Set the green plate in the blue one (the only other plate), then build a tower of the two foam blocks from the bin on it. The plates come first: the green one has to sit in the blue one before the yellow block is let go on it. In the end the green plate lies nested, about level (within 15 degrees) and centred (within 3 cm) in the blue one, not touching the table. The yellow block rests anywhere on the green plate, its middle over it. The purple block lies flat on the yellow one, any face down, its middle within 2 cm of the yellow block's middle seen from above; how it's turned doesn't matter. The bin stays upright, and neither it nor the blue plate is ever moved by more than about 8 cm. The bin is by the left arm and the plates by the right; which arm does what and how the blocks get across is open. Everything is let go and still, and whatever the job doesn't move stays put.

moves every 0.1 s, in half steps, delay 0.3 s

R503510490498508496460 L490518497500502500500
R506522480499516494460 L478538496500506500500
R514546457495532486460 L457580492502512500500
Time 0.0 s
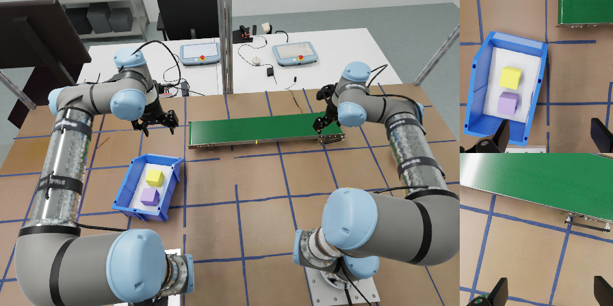C557 R597708409508599509594489533088 L432681384501600498600499509088

R520564440494546477490 L437614488502518500500
R528586418491562471460 L415652482504524500500
R531604402489574465469 L402678479504528502500
R536614391490582461482 L398684478504530502500
R537620385488586459482 L400682477502530502500
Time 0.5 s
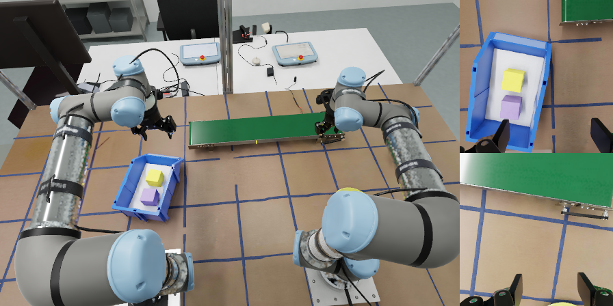C557 R598713405514599506596485522054 L427689384501600498600499504088

R537624381488588457490 L412662480502526500500
R537624381488588457500 L421642481502522500500
R535616389488584459500 L439610484502518500500
R532608395490578461500 L455584488502514500500
R527592410491566467500 L471554491500508500500
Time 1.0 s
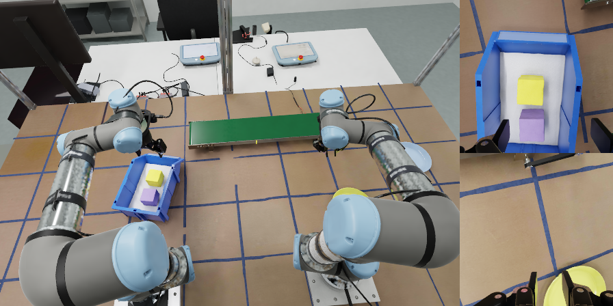C557 R604730389532594489593466483029 L413715381500600500599500490088

R523580422493556471500 L484532495
R518560439494544477500 L492518497
R514546453496532484500 L496510500
R509530469497522490500 L498506500
R506518480497512494500
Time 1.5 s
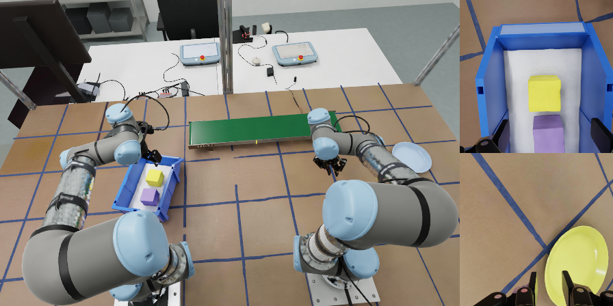C557 R608745374541586470572449453029 L406726380500600500599500483088

R503510490498508498500
R503506494
R500502496
hold
hold
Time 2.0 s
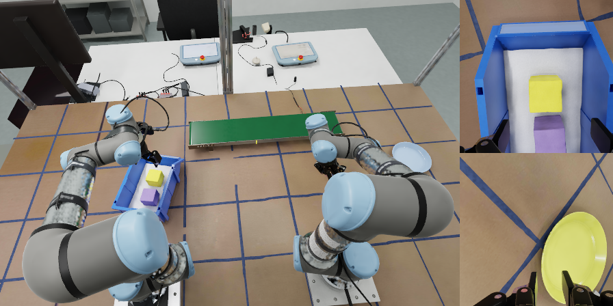C557 R609749370543583464563444446029 L406727380500600500599500483088

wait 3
R497518490 L500516498
R496534480 L500532498
R501564464 L500570498
R508588453 L498600496
R519594452 L498624496
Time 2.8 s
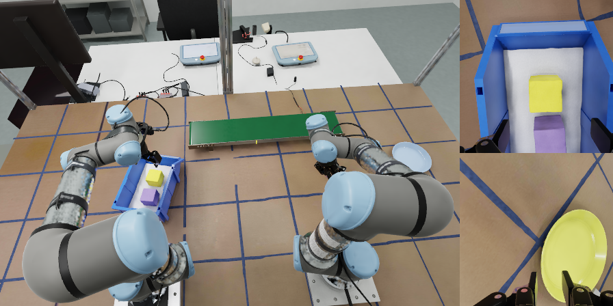C557 R609750369542583463563444446029 L406728379500600500599500483088

R529592452 L500636496
R530576463 L500628498
R527562470 L500616498
R520542480 L500592498
R515528487 L500570498
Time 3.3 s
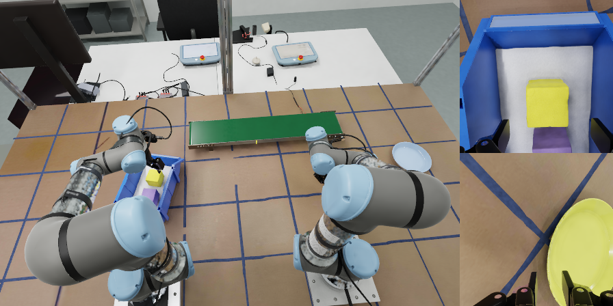C557 R611762363542583463563444446029 L406742379500600500599500483088

R509516493500498498471 L500548498
R506508497500498498471 L500532500
R504504500500498498471 L500518500502500500460
L500512500502500500460
R502502502500500500483 L500506500502500500460
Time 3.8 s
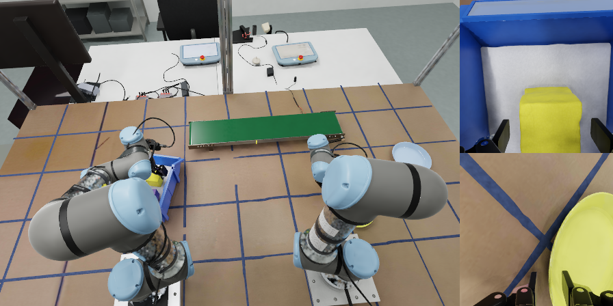C557 R614768359542583463563444446029 L406756379500600500599500483088

R500502502500500500495
R500500500500500500495 L500502500500500500460
R500500500500500500495 L500502500500500500460
L500500500500500500460
L500500500500500500460
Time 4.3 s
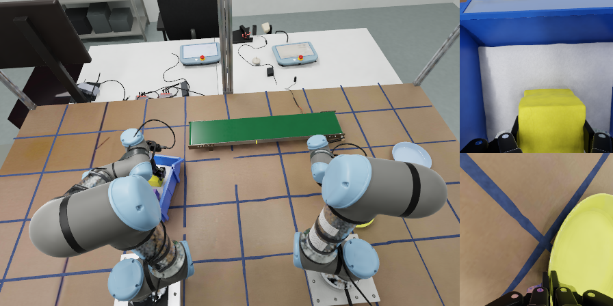C557 R614769359543583463563444446005 L406757379500600501599500483057

R500480500498500498495 L500500500500500500460
R500460500496500498495
R506414505493500493495
R513376511491498489495
R555370539491494487496
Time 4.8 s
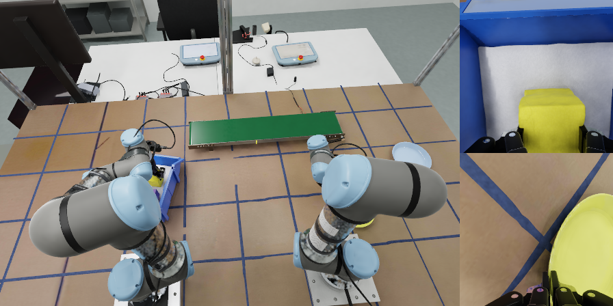C557 R614768359543582463563443446005 L406758379500600501599500483052

R594374565491492487497
R634412593493488491497
R664446612497486494497
R681478623498484498497
R691496630498484498497
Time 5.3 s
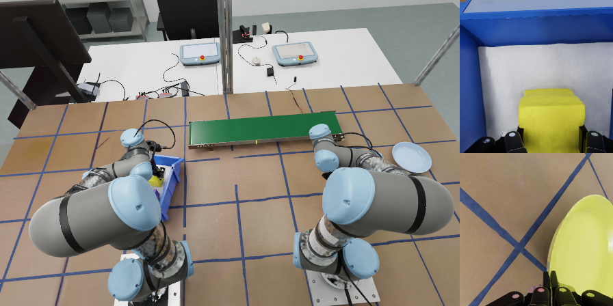C557 R619753363547579460561438450004 L406758379500600501599500483052

R696506633500484498497
R698510635500484498497
R700514635500482498497
R700514635500482500497
R700516635500482500497
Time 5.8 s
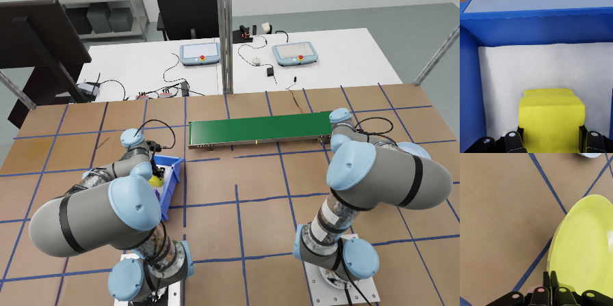C557 R646749381552577463563436456004 L406758379500600501599500483052

R698514633500484500497
R687514626500484500497
R674512617500486500497
R651512601500488498497
R628510588500490498497
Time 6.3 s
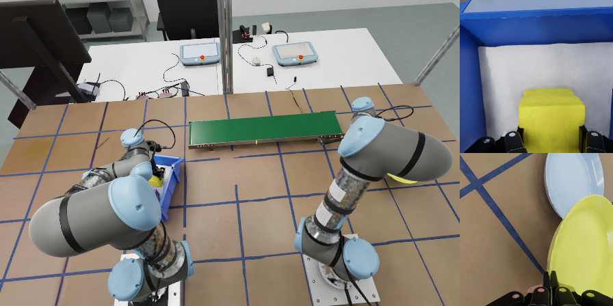C557 R675751401555577468567437462004 L406758379500600501599500483052

R598508567500492500497
R576504551500494500497
R549502535
R530500521
R517500512
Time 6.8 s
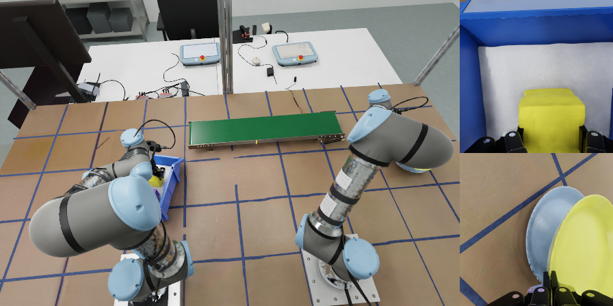C557 R696753416557577471569436466004 L406758379500600501599500483052

R507500507
R504498504
R502498504
hold
hold
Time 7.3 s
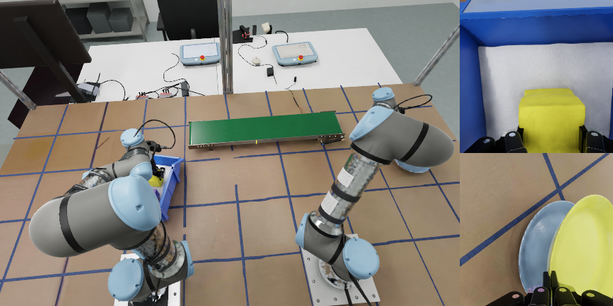C557 R701754419557577472570436467004 L406758379500600501599500483052

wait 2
R496514500500500498497 L500480500
R494526501501500494497 L500460500
R494538501 L500414500
R492548501 L500376500
R494548499 L506336501
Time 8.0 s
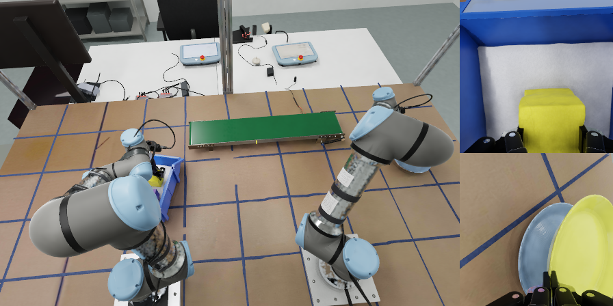C557 R701754420557577472569436467004 L406757379500600501599500483052

R496544500 L514306501500500498490
R498534498500500500519 L552300503499498492490
R498524498500500500519 L586304504499496486490
R498514498500500500519 L636344507498494480490
R498508498500500500519 L676382510498492474490
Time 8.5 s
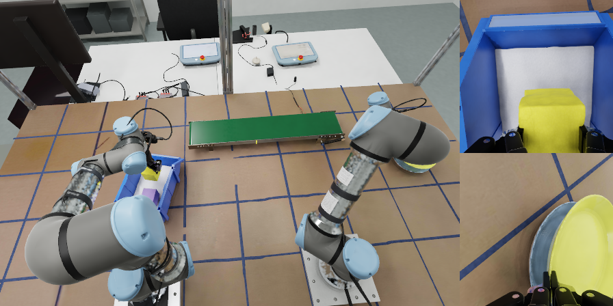C557 R701760420559576472568435467004 L406738379500600501599500483052

R498506498500500500509 L706424513499490468490
L724454515499490466490
L732474514497488464490
L736486514497488464490
L738492514497490464490
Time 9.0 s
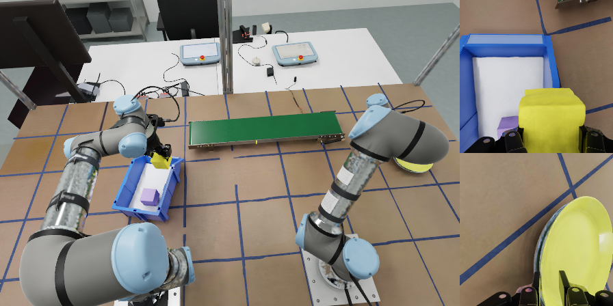C557 R701762420559576472568435467023 L426717381511599500598489486052

L740492516497490464490
L740494516498490462490
L742494517498490462490
L742494517498490462490
L742494517498490462490
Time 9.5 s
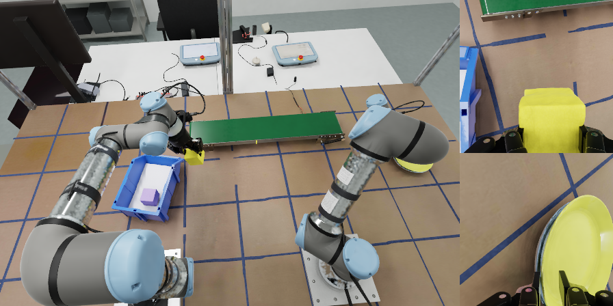C557 R700763420559576472568435467023 L461714384530596501595471492052

L740494514497490464490
L740494514497488464490
L740494514497488464490
L738494514497490464490
L724494513497490466490
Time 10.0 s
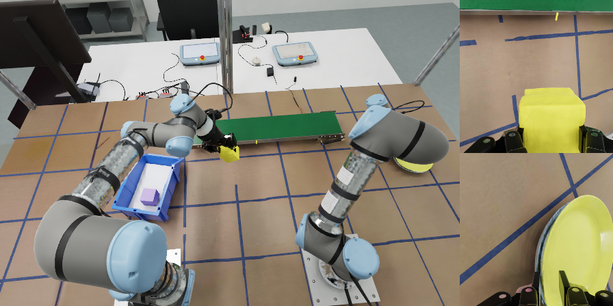C557 R700763420559576472568435467023 L497714387548588502588452498052

L710496512497492468490
L680496509499492472490
L654498508498494476490
L618498505500496480490
L590498504499496486490
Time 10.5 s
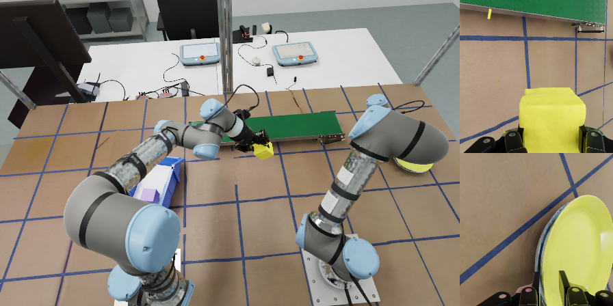C557 R700763420559576472568435467023 L531713389563578504578437503052

L558498501499498490490
L536498501499498494490
L520498500
L510500501
L506500501
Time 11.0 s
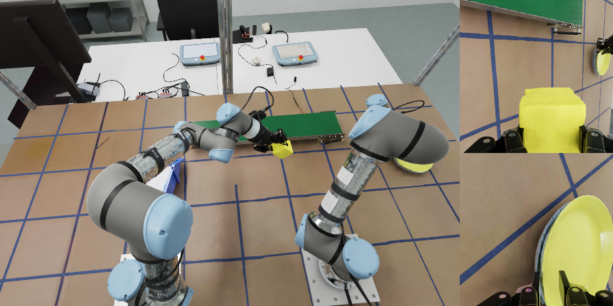C557 R700762420559576472568435467023 L548713390570571505571430505052

hold
hold
R489482507
R477466512
R448432519500502502540
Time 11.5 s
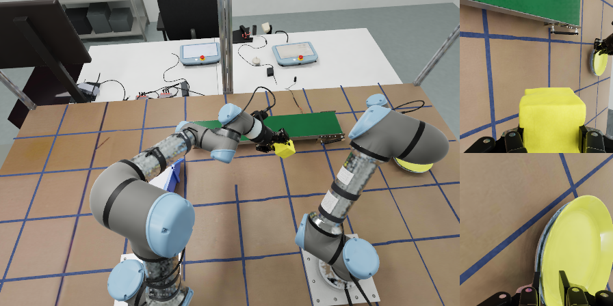C557 R700762420559576472568435467023 L550713391571571505570429506052

R422402523500504504540
R377392507502518516540
R340388489503532528540
R310394470504544539540
R291400454506552545538
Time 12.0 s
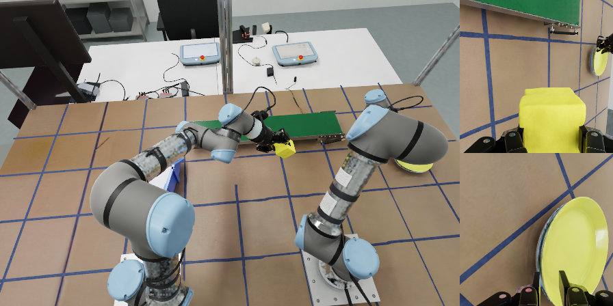C557 R695756422558576472568435466029 L551713391571571505570429506052

R282404445505558549525
R277406441505560551525
R275408439505562553517
R273408438505562555500
R273408440505562555500
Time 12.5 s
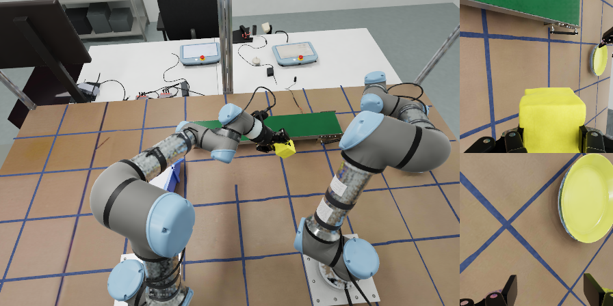C557 R668741418535586464570450449077 L551713391571571505570429506052

R272408442507562555500
R272406442507562555500
R272408442507562553500
R272408442505562555500
R274408443505560555500
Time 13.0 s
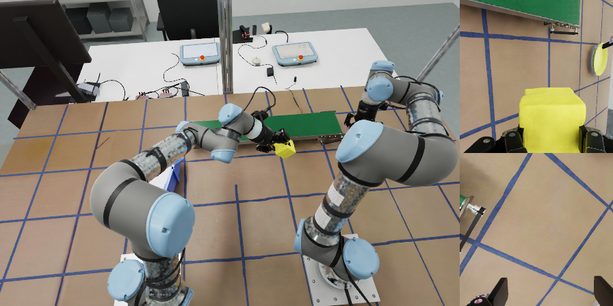C557 R634728409497592461561471427088 L550713390571571505570429506052

R276408445505560555500
R278410445505560555500
R292414448505558551500
R304420451506554547500
R331430458504546541500
